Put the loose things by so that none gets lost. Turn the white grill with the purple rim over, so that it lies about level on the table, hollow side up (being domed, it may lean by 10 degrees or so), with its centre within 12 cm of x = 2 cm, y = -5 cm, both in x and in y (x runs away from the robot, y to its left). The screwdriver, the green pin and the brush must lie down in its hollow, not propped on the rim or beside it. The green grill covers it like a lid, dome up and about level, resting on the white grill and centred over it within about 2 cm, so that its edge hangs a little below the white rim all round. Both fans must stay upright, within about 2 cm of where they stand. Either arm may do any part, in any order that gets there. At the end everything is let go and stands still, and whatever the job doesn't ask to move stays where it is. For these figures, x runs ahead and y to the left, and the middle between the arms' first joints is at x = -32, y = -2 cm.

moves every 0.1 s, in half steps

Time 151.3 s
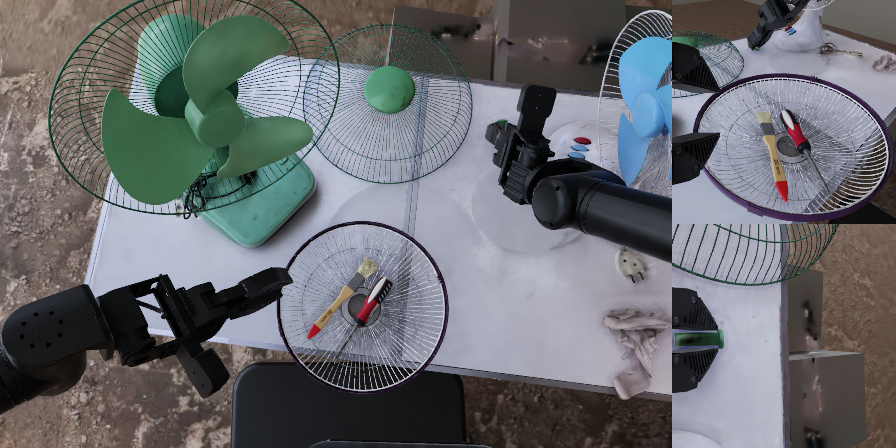C578 R584744353508578562599500486017e606632261 L479711272569562537454577456039e375625209

R496502500500498500484
R496502500500498500484
R496484498
R496466498
R492444497502494500490
R487434491502492502490
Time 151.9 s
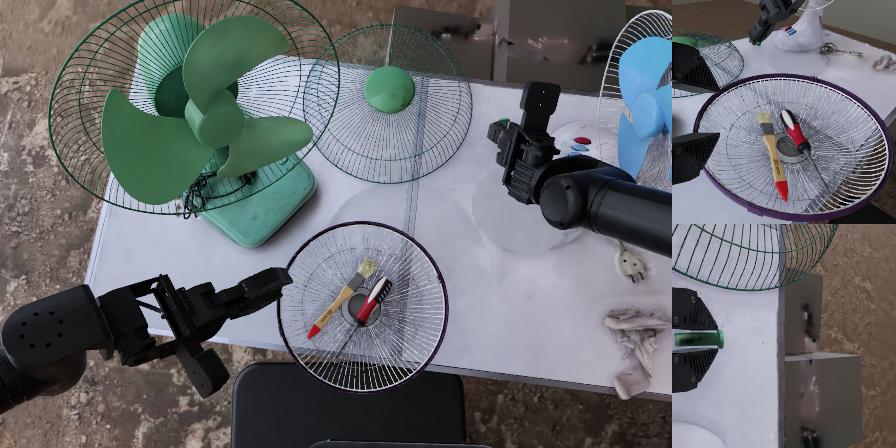C578 R583738351507579561599500489017e610628259 L479711272569562537454577456039e375625209

R475444470502490502490
R466454457502488500490
R470472461502490502490e534492473
R470478463502490502490e532500473
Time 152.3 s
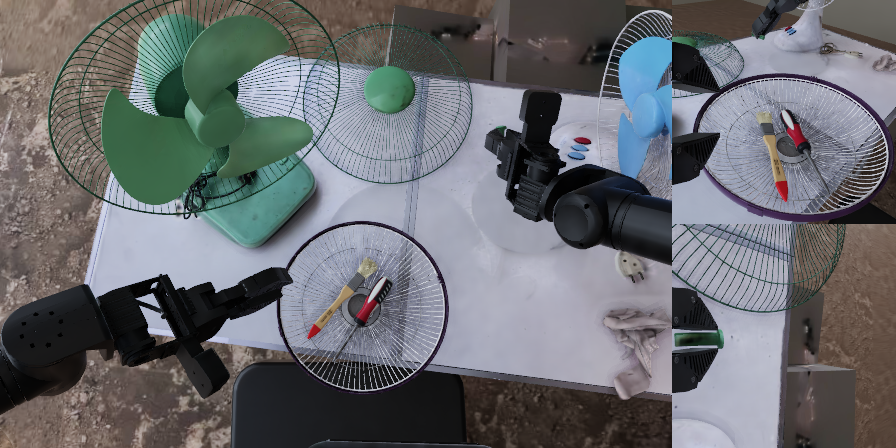C578 R578731344503578562600500495017e616623255 L479711272569562537454577456039e375625209

R465484449500490502490
R456484440500488502490
R473486466502492502490
R473486464502492502490
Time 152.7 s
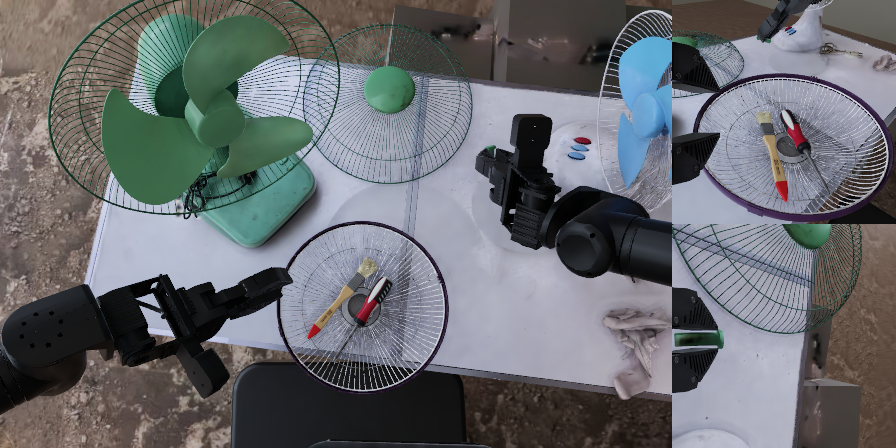C578 R572729333499579562600500502017e621622250 L479711272569562537454577456039e375625209

R467482453502490500490
R458482442500488502490
R473486466502492502490e518508478
R475486466502492502490e518512476
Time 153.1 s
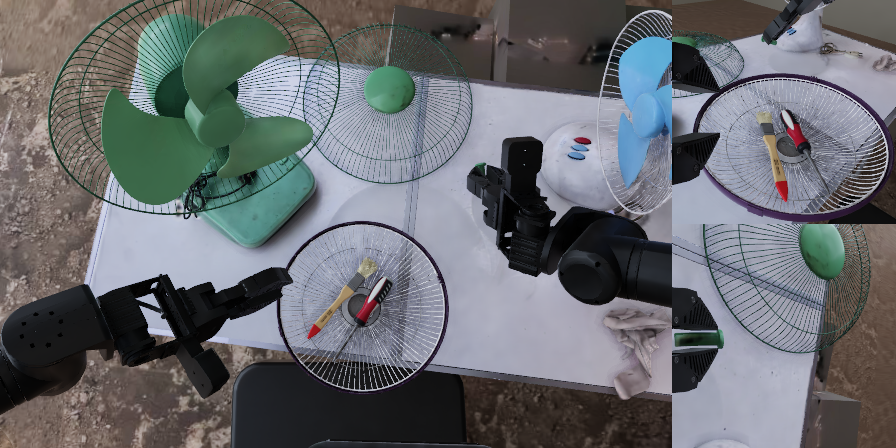C578 R566726323495578562600500509017e625622247 L479711272569562537454577456039e375625209

R465486451500490502490
R458484438500488502490
R472488462500492500490
R475488464500492502490
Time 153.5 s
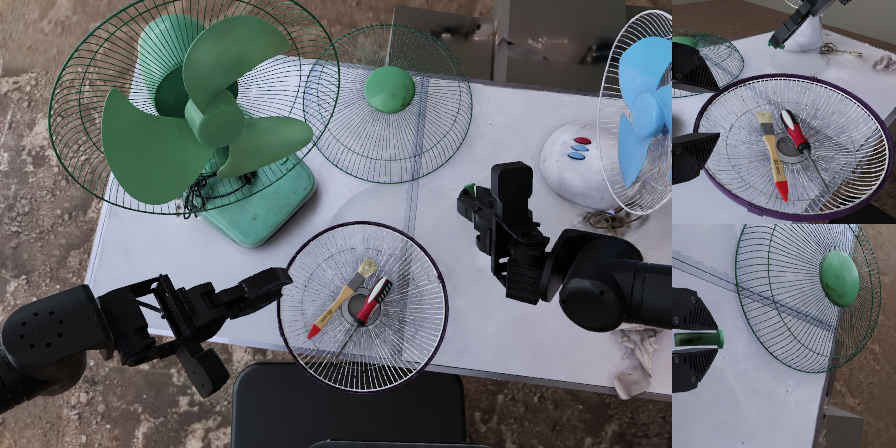C578 R561725314491579561599500515017e627623243 L479711272569562537454577456039e375625209

R465482453502488502490
R460484439502488500490
R475488464502492500490e509512485
R472490462500492502490e510514483
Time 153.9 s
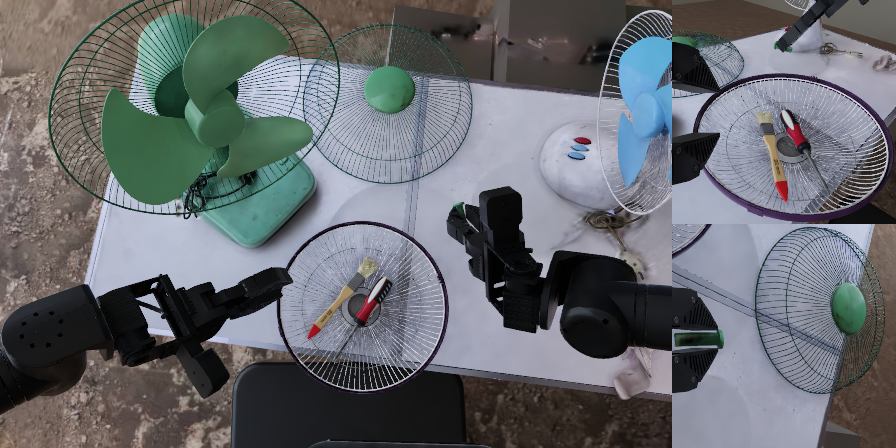C578 R555722304487578561598500522017e629624241 L479711272569562537454577456039e375625209

R467488451500490502490
R456488438500488502490
R474492460500492502490
R472494458500492502490
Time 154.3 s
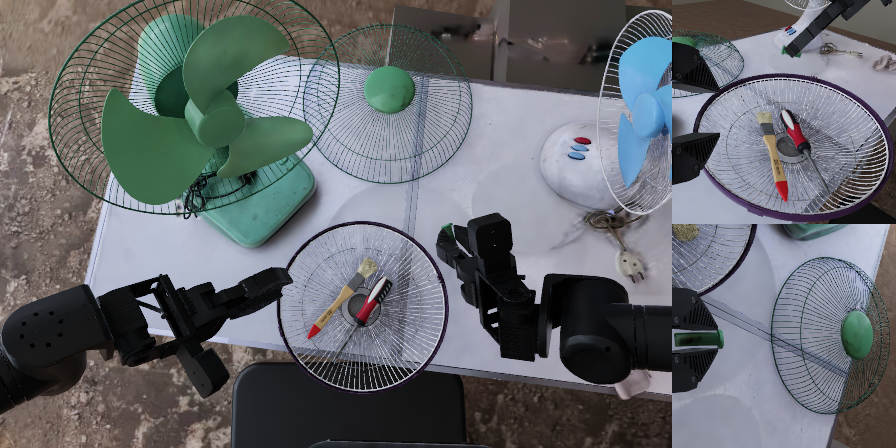C578 R549721294482579559596500528017e630625239 L479711272569562537454577456039e375625209

R467492449502490500490
R458494436500486502490
R470496459498492502490e503516492
R472496458498492502490e501520494
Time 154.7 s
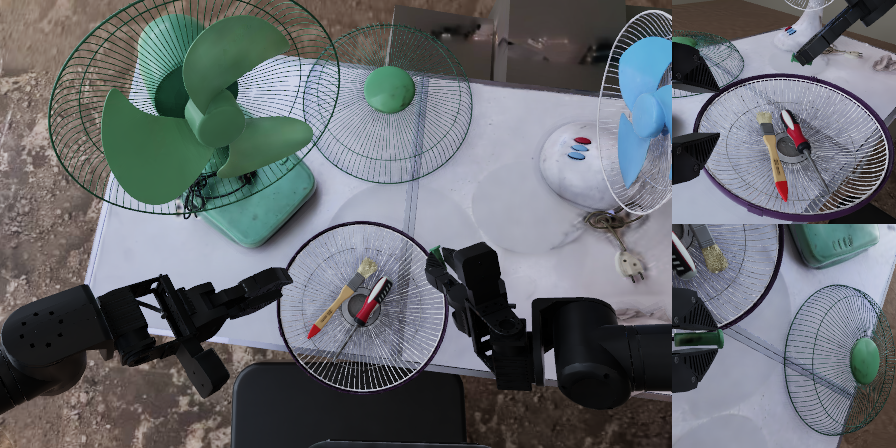C578 R543720284478578558594500535017e630628238 L479711272569562537454577456039e375625209

R465494449502490502490
R460496435500488502490
R470498457498492502490
R470496459500492502490
